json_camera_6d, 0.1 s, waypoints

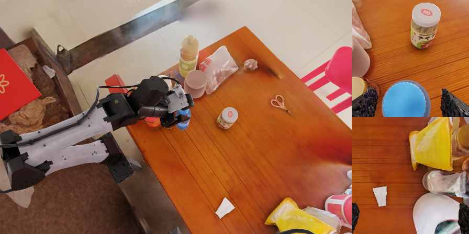R 262 313 416, 39 6 92, 54 79 -28, 94. L 28 -22 658, 74 4 67, 24 92 -32, 61. Camera 796, 0 -33 -94
{"right": {"position": [0.262, 0.313, 0.416], "rotation": [0.744, -0.607, -0.279, 0.540, 0.792, -0.284], "gripper": 0.094}, "left": {"position": [0.028, -0.022, 0.658], "rotation": [0.630, -0.399, -0.667, 0.245, 0.916, -0.317], "gripper": 0.061}}

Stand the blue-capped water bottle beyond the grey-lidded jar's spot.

{"right": {"position": [0.262, 0.313, 0.416], "rotation": [0.744, -0.607, -0.279, 0.540, 0.792, -0.284], "gripper": 0.094}, "left": {"position": [0.027, -0.024, 0.660], "rotation": [0.628, -0.410, -0.662, 0.263, 0.912, -0.314], "gripper": 0.059}}
